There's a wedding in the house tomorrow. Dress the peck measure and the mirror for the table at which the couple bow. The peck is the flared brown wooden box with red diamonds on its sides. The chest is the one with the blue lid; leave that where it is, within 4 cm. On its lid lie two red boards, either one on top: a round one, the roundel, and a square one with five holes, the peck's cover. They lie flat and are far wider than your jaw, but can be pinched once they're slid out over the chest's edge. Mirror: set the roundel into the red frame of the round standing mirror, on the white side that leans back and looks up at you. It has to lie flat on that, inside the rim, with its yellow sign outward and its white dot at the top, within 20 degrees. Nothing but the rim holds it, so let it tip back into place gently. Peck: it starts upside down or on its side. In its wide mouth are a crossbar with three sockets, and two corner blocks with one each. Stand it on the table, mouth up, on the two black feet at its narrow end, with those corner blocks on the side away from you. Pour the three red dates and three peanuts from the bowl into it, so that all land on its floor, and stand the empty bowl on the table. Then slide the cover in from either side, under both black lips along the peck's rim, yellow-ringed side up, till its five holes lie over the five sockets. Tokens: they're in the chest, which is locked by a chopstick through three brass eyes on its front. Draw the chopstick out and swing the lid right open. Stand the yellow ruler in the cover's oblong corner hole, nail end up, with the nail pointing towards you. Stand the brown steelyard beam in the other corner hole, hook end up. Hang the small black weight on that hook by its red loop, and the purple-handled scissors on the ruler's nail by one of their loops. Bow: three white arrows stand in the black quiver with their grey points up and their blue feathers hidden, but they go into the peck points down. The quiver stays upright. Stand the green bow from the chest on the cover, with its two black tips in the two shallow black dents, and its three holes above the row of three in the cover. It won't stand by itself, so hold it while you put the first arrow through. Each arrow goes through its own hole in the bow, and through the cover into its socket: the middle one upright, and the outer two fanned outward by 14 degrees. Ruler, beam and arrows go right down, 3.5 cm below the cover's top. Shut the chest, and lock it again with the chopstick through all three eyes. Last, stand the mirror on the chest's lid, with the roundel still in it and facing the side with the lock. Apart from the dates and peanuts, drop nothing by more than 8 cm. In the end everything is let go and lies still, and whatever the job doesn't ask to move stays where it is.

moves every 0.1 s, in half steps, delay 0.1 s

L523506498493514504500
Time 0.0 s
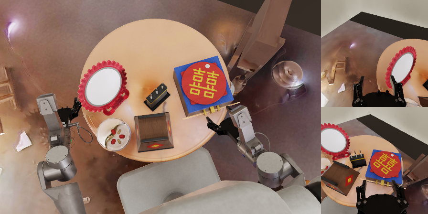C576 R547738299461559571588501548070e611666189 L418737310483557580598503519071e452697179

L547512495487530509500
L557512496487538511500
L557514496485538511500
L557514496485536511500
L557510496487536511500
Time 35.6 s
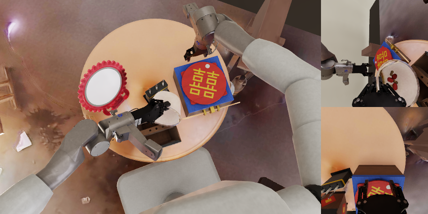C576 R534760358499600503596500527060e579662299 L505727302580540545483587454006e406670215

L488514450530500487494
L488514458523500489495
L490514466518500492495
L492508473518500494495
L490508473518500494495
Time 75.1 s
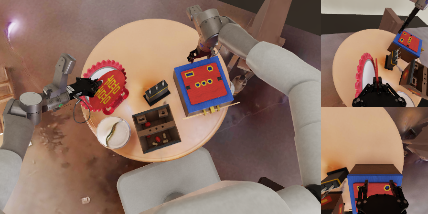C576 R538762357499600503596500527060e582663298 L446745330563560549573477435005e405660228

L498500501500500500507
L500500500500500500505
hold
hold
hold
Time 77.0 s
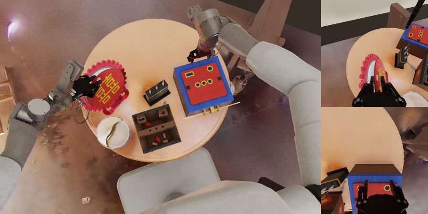C576 R538762357499600503596500527060e582663298 L443745332551562559575501434019e402658224

L493492502
L493490504503500503500
L490488506
L492488506503500505500
L492488506
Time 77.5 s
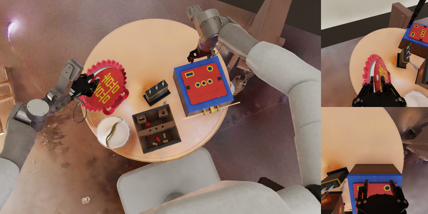C576 R538762357499600503596500527060e582663298 L442742333549562561575505434019e401657224

L495492503
L496498501
hold
hold
R503516495 L497480479500506500500
R504534491 L496460458500512500500
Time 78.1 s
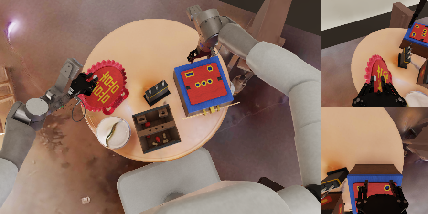C576 R538763358499600504596500527060e582663298 L442741332550562560574505433019e400656222

R505534487 L510464445500516498500
R502524490 L530478439500522498500
R501518496 L543490435499524498500
R499512498 L524492461499514498500
R499506498e501490504 L524492461499514498500
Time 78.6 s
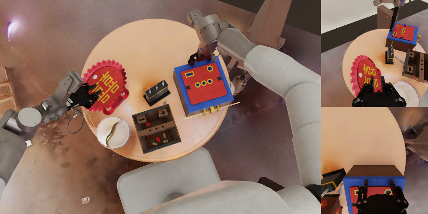C576 R539768356499600503596500527060e581665297 L447735320559561552564504423019e396651216

Re504488507 L532488448500520498500
L539488436499524496500
L523492458499514498500
R502502490 L522492460500514498505e497502481
R504502484 L534488449500520498505e495502478
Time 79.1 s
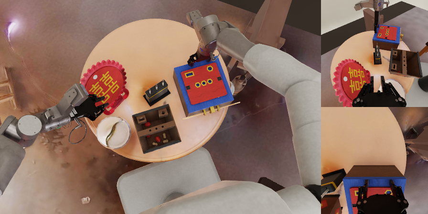C576 R539768356500600504596500527060e581664298 L455732307569560541550503413020e394649211

R505502481 L541488436499524496500
R502502484 L524492461499514498500
R505502489500504502500 L522494460499514498500
R507502489500510502500e518494501 L532490446499520498500
R511502488500514500500e519494499 L541488436499524496500
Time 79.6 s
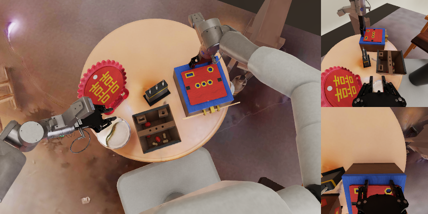C576 R540768354498600504597501523060e585664297 L463730294576558528534500406023e393649208

R511502490500508498500 L524492461500514498500
R512502486500512500500 L508498485
R515502481498518501500
R518502478498522501500
R517502475500522500500
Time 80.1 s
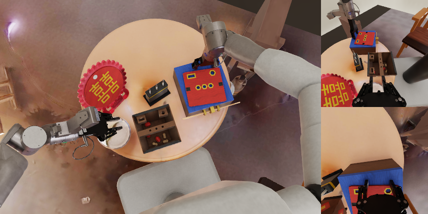C576 R543768351499600504599500511060e589664296 L466729289578557523529500404023e393648206

R515502475500522500500
R515502473498522501500
R515502473498522501500
R513502472498522500500
R509502471498522500500e523522475
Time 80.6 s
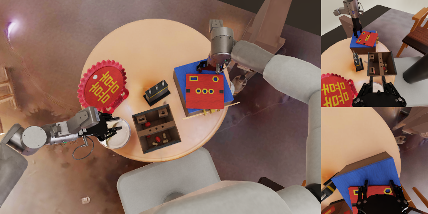C576 R548768346500600504599500488060e596665292 L466729289578558523529500404023e393648206

R509502471500522502500e524524471
R507502471500520502500
R507502473498516501500
R503502478498514501500
R503502486498508500500
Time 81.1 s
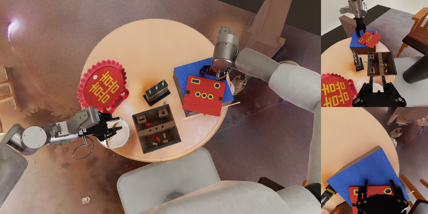C576 R550768341501600504596500473060e601668288 L466729289578558523529500404023e393648206

R502502486500506500500e506516485
R502502486500508500500e507518481
R499502481498510501500
R501502482498510501500
R500502485500508502500
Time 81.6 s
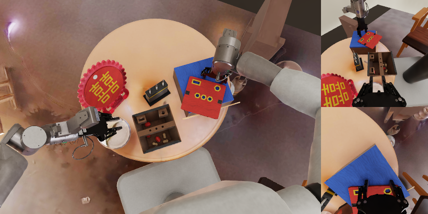C576 R551768338501600504593500464060e602670285 L466729289578558523529500404023e393648206

R500502492
R500502494
R500502494
R500502494
R500502494
R499502496
R499502496
R499502496
R499502496
R497502495
R499502496
R499502496
R499502496
R500474498
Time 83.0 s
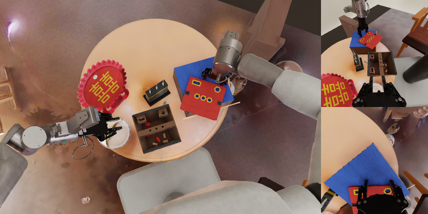C576 R551768338501600504593501463060e605670284 L466729289578558523529500404023e393648206

R501446502
R494448490512508509500
R489464470522516518500
R497486446524518520500
R501488447524518520500e569494431
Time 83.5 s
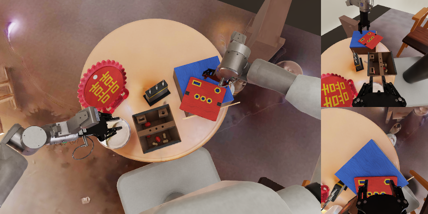C576 R549760332491598516587515454060e615666278 L466729289578558523529500404023e393648206

R506492444524516519500e561492431
R506494444524518520500
R510496443524518520473
R515496448524516519473
R518500447524516519473
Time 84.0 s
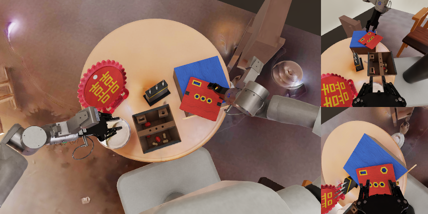C576 R551757321478589541573542447037e628662264 L466729289578558523529500404023e393648206

R519502449524516519487
R520504447524516519493
R519506449524516519500e515504448
R521510450524516519500e510514443
R522512454524516519500
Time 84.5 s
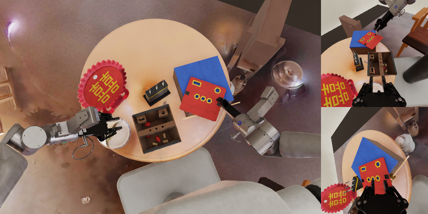C576 R554756312471570565555568451025e633661252 L466729289578558523529500404023e393648206

R523516456522516518500
R520514462524516519500
R517516465526516519500
R517520467526516519500e470548399
R514522470524518519500e457552394
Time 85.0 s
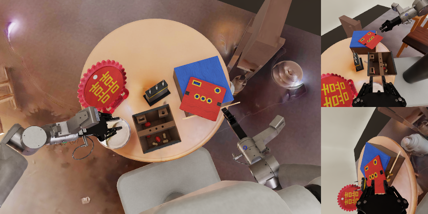C576 R558758303470546583535587465025e629669236 L466729289578558523529500404023e393648206

R514524470524518519500
R504524476526516519500
R499526481528516521500
R489526487528514521500e404560439
R485526492522514518500e402554455
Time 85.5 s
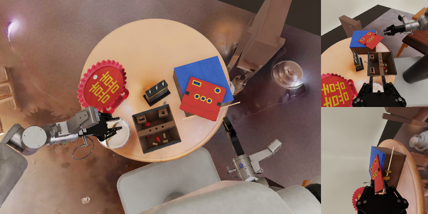C576 R557763297474519595514598484025e615682218 L466729289578558523529500404023e393648206

R491520496515512512500
R487514501513506507500
R488510505511504507500
R488508505509504506500e450520494
R489508503509504506500e451518492
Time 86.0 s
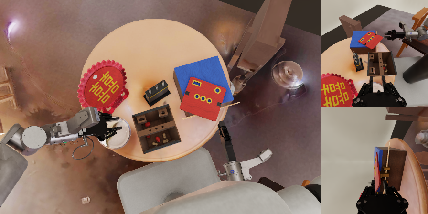C576 R554767296478507597505600494025e599690213 L466729289578558523529500404023e393648206

R493508502507506506500
R491508504507504504500
R489504503509502504500
R493504504505502503500
R497502505
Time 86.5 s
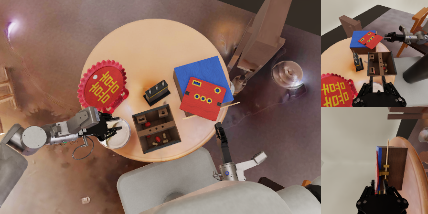C576 R552768295481500598500600500025e591694214 L466729289578558523529500404023e393648206

R499498506
R499498504
R499498504
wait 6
R495498513500502500500
R488498522500506500500
R489496520
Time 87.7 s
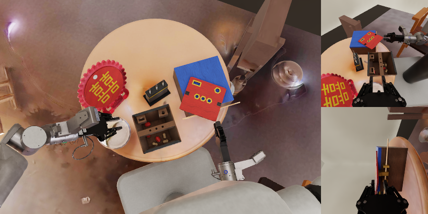C576 R551768298483500599501600500025e589694215 L466729289578558523529500404023e393648206

R491498518
R498500518
R497498520
R499500512e491500496
R499498510e491500494
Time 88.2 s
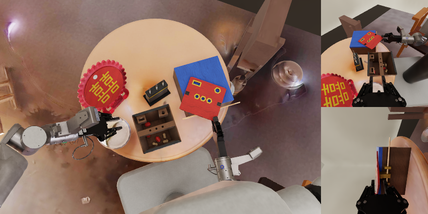C576 R550768301484500599500600500025e587695216 L466729289578558523529500404023e393648206

R502502509
R499502510
R497500514
R498500510
R500500506500500500476
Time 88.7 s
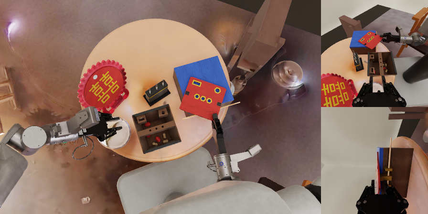C576 R550768304484500599500600500025e586695216 L466729289578558523529500404023e393648206

R501500502500500500476
R500500500500500500487
hold
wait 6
R501474496
R501448494500498500496
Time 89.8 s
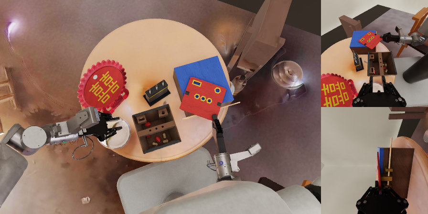C576 R550767304485500599500600500005e589694216 L466729289578558523529500404023e393648206

R504456493500482502496
R506478493500468502496
R509494496502464500496
R505498497502464500496e545486520
R503500495500462500496e540486522
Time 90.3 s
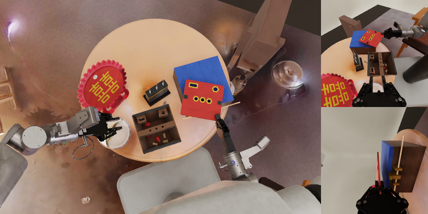C576 R549761303461499592498600500005e602690216 L466729289578558523529500404023e393648206

R509500496500464500496
R509500490500464498496
R503500486502464499496
R502500492500478498496
R501502494500488498496
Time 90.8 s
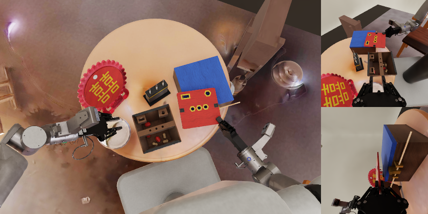C576 R551761300437499578498600500005e610687222 L466729289578558523529500404023e393648206

R497500489500488500496
R497502487500486498496
R499502489500486498496
R499500489500486500496e501500504
R500500494502490500496e498502500
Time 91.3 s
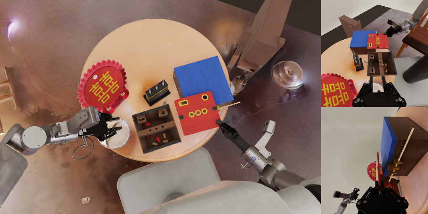C576 R550761297429500570499600499005e612686225 L466729289578558523529500404023e393648206

R504500501
hold
hold
hold
R490500498500500498496
R479502493
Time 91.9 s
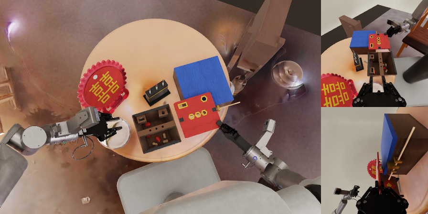C576 R550762296427500568500600500005e611687225 L466729289578558523529500404023e393648206

R475502492
R477502492
R484506496
R490508498
R498506500
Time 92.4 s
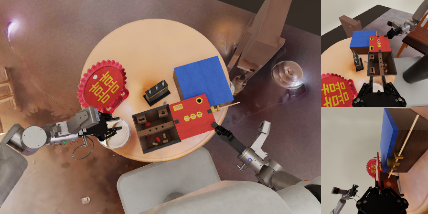C576 R546763295427500568500600500005e610687224 L466729289578558523529500404023e393648206

hold
R494500499
R488500497
R488500497
R488498497
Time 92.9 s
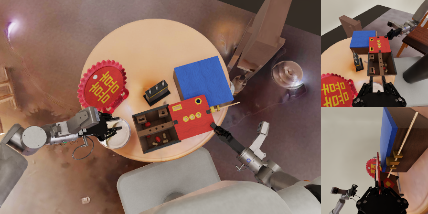C576 R545763294427500568500600500005e609688224 L466729289578558523529500404023e393648206

R486498497
R487498495e493502486
R493500496e493502488
hold
hold
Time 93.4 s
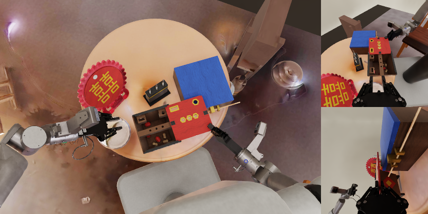C576 R542763294427500568500600501005e608689222 L466729289578558523529500404023e393648206

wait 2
R492500498
R484500496
R477498494
R477498492498500500496
R469498490
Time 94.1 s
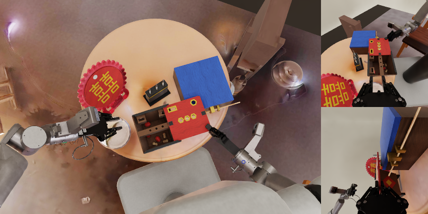C576 R540763293427500568500600500005e607689222 L466729289578558523529500404023e393648206

R466498487
R474500489
R479500493
R479500493
R477500492
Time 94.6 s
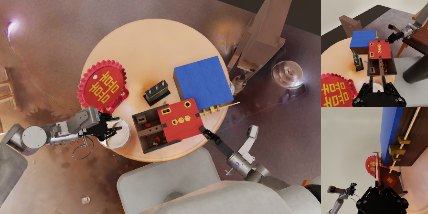C576 R534763291427501569501600500005e605689220 L466729289578558523529500404023e393648206

R481500495
R486498497
R488498497
R486500497
R485500494
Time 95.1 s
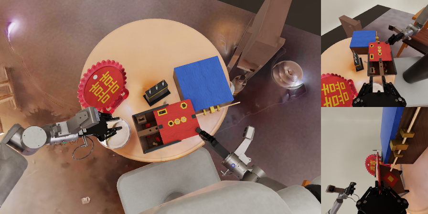C576 R531763290427501569501600499005e604690219 L466729289578558523529500404023e393648206

R484500496
R492500498
R494500499e494502492
Re494500492
hold
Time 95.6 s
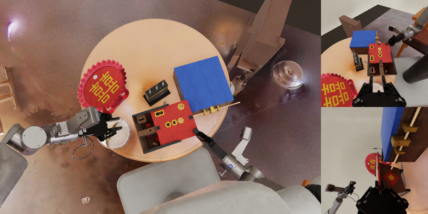C576 R529763290427501568501600500005e603690219 L466729289578558523529500404023e393648206

hold
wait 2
R500500500500500500514
R500500500500500500511
R500500500500500500509
hold
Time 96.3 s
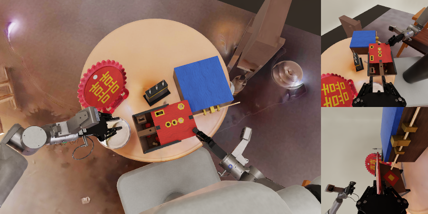C576 R529763290427501568501600500015e603690219 L466729289578558523529500404023e393648206

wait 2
R529500509
R555500518
R545502526496484491494
R513504522493468486494
R496496526496462484487
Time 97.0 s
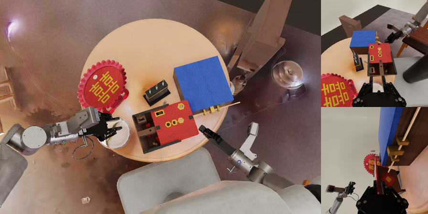C576 R535764293420506560505600496009e609688223 L466729289578558523529500404023e393648206

R492498525494464484491
R492496525494464484500
R492496525493464486500
R495496528493464486500
R495496530496462484500
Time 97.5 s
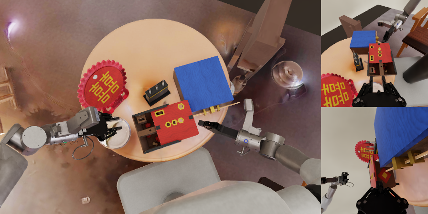C576 R533765297408521533519598492000e617684235 L466729289578558523529500404023e393648206

R481496518498478491500
R469496507501494496500e489508503
R460500486
R460496488
R460498488
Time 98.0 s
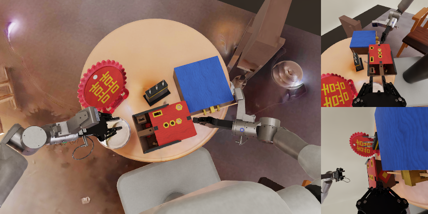C576 R527765298406527521526596493000e616684241 L466729289578558523529500404023e393648206

R460496488
R462498486
R466498487
R474498489
R479498493
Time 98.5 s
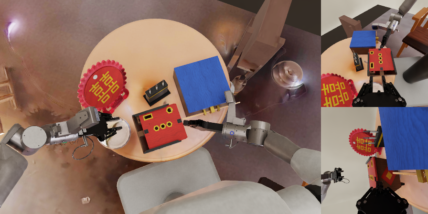C576 R519764296406527521526596494000e614686239 L466729289578558523529500404023e393648206

R481500495
R481500493
R484498496
R486498497
R486498497
